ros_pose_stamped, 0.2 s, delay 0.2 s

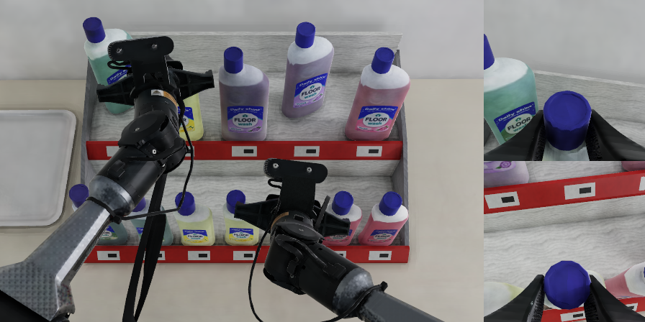R 353 -86 180, 62 -8 -78, -16 -99 -2, 30. L 537 123 300, 89 12 -45, 14 -99 1, 30. Camera 5 -6 967, 48 0 -88, -1 -100 0
right_pose: {position: {x: 0.3535, y: -0.0859, z: 0.1805}, orientation: {x: 0.939, y: -0.080, z: 0.334, w: 0.017}}
right_gripper: {position: 0.0298}
left_pose: {position: {x: 0.5367, y: 0.1226, z: 0.3001}, orientation: {x: -0.848, y: -0.063, z: -0.525, w: 0.032}}
left_gripper: {position: 0.0297}

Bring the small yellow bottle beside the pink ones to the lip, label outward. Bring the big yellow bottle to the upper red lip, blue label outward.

right_pose: {position: {x: 0.3551, y: -0.0907, z: 0.1771}, orientation: {x: 0.937, y: -0.082, z: 0.339, w: 0.031}}
right_gripper: {position: 0.0000}
left_pose: {position: {x: 0.5337, y: 0.1256, z: 0.3007}, orientation: {x: -0.845, y: -0.066, z: -0.529, w: 0.041}}
left_gripper: {position: 0.0000}
